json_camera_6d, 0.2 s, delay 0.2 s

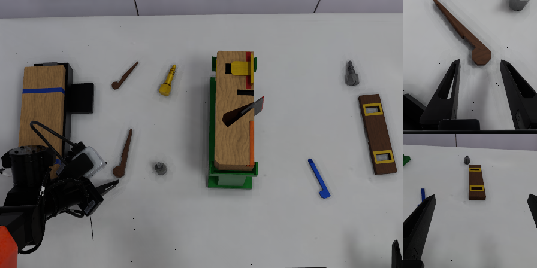R 378 186 767, -6 -95 32, 100 -7 -2, 94. L -184 79 899, 56 -21 80, 61 76 -23, 42. Camera 913, 0 -30 -95
{"right": {"position": [0.378, 0.186, 0.767], "rotation": [-0.041, -0.315, -0.948, 0.997, -0.071, -0.020], "gripper": 0.094}, "left": {"position": [-0.184, 0.079, 0.899], "rotation": [0.559, -0.618, -0.552, 0.614, 0.757, -0.225], "gripper": 0.042}}

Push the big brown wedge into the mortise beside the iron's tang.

{"right": {"position": [0.378, 0.186, 0.767], "rotation": [-0.041, -0.315, -0.948, 0.997, -0.071, -0.020], "gripper": 0.094}, "left": {"position": [-0.169, 0.078, 0.921], "rotation": [0.562, -0.630, -0.537, 0.609, 0.754, -0.246], "gripper": 0.042}}
